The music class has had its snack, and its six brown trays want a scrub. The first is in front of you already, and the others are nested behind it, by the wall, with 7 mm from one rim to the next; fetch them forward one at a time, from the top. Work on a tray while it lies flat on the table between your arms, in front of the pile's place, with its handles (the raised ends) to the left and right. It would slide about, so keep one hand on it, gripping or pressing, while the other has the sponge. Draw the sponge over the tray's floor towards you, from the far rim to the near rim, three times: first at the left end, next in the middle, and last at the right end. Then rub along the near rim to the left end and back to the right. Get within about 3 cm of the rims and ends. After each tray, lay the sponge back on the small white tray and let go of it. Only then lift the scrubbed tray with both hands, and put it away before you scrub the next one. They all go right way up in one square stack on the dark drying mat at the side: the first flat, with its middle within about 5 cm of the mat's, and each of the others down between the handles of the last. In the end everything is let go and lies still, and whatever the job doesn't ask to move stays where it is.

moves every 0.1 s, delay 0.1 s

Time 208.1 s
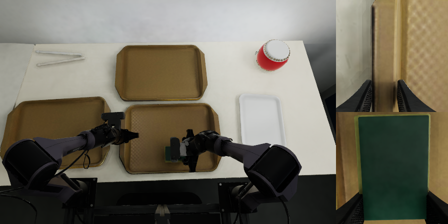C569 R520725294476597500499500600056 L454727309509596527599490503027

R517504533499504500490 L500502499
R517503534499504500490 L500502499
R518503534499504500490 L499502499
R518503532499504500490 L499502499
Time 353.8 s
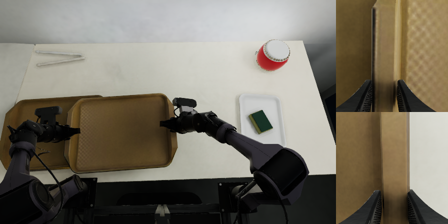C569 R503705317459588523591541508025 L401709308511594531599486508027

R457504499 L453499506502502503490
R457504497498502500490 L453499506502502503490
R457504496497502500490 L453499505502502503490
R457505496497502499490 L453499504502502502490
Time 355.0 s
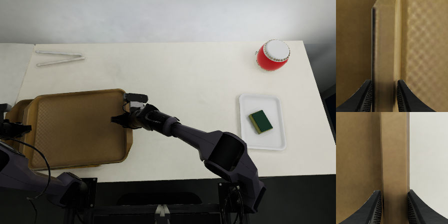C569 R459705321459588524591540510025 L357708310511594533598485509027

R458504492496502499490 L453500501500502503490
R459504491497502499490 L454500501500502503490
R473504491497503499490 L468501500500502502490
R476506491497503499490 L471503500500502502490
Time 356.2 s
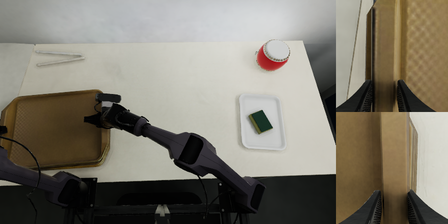C569 R438708321459588523591540510025 L336713311512594532598484509027

R497518493 L493512503501502503490
R497520493498502499490 L493514503501502504490
R497521493498502499490 L494513503501502504490
R497521492498502499490 L494511504501502504490
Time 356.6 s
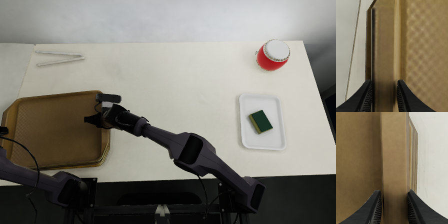C569 R438709322459588524591540509025 L336715310513594532598483510027

R498520492497502499490 L493509504501502504490
R498520492497501499490 L494508505501503505490
R498520492497501499490 L494507505501503505490
R499519492497502499490 L494506505502503505490
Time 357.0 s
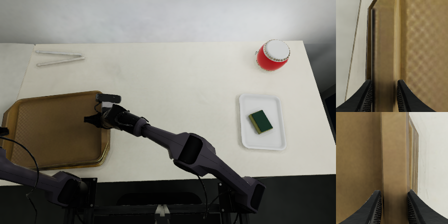C569 R438709322458588524591541509025 L336716310513594532598483510027

R499518491497501498490 L495506504501503504490
R501512492497501498490 L497503504501503503490
R503507493498501497490 L498500503501503502490
R504505495498501498490 L499499502
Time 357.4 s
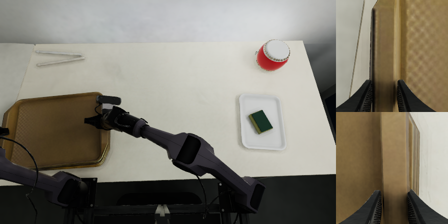C569 R437713322458588524591541508025 L335717310511594533598485509027

R504504496 L499499502
R503503498
R503501499
R502500499
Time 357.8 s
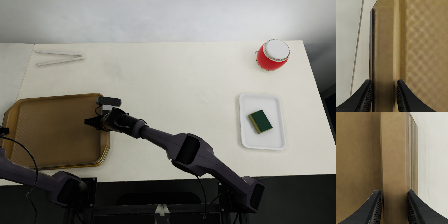C569 R437714320459588523591541506025 L335718311511594533599486507027

hold
L499499500
L498499500
L498499500
hold
R501499500500499499522 L498499499500499501520
R501499500500499499522 L499499499500499501520
R500499501500499500517 L499499500500499500516
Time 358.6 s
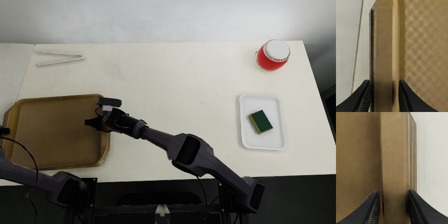C569 R439715319462590521592537507044 L335717311511594533599488503045

R495496502501500503500 L500501500499496498500
R494496502501501503500 L501502499499495498500
R495496502501501503500 L501502499499496498500
R496497502 L502503499499497498500
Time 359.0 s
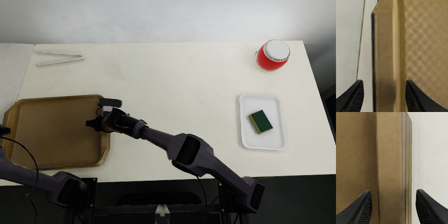C569 R438715319461590522592538507046 L334716311510594534599488506046

R500485502 L502491498
R504474500 L501478498
R513470497 L508472494
R521471493 L516470490
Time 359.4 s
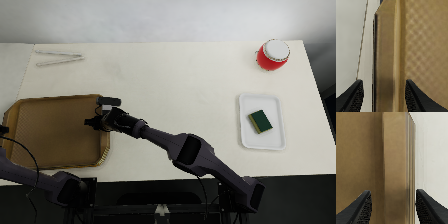C569 R438709319459588523591540507046 L334712311509594534599488508046

R528482490 L523480486
R527493489 L526491483
R523498491 L525497484
R514499494 L517499489
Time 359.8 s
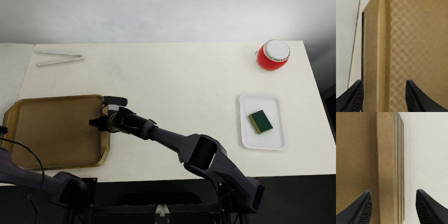C569 R447704316460589522592540507046 L341706307509594534599487508046

R512499495 L513499491
R511498496 L511499491
R512499495 L511499491
R511499496 L510499492
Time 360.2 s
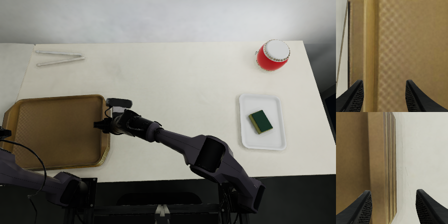C569 R450703314460589523591540507046 L344706305510594533599487508046

R510499496 L509499493
R510499496 L509499494
R510499496 L509499494
R508500497 L507500495
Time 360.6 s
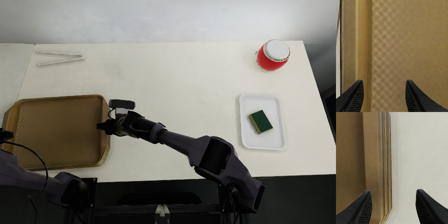C569 R453702313460589523591540507046 L347705303511594533599486508046

R505500498 L504501496
R503501499 L502501497
R503501500 L501501498
R503501500 L501500498
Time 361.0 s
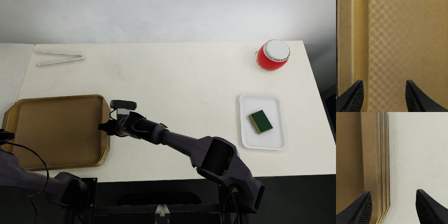C569 R453702312459589523591540507046 L348705303511594533599486507046

R503501500 L501500498
R502501500
hold
hold
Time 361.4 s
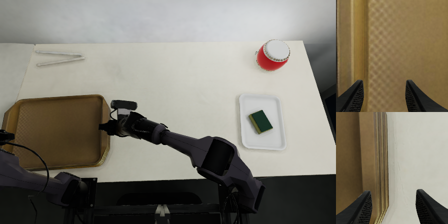C569 R454702312460589523592540507046 L348705302511594533599486507046

hold
hold
hold
hold
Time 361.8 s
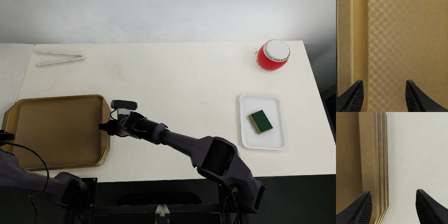C569 R454702312460589523592540507046 L348705302511594533599486507046

hold
hold
hold
hold
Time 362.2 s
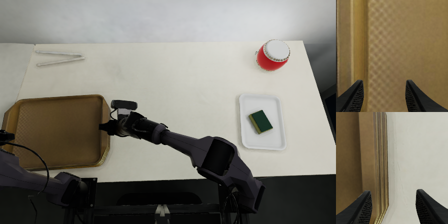C569 R454702312460589523591540507046 L348705302511594533599486507046

hold
hold
hold
hold
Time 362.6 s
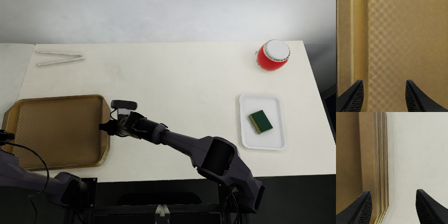C569 R454702312460589523592540507046 L348705302511594533599486507046

done
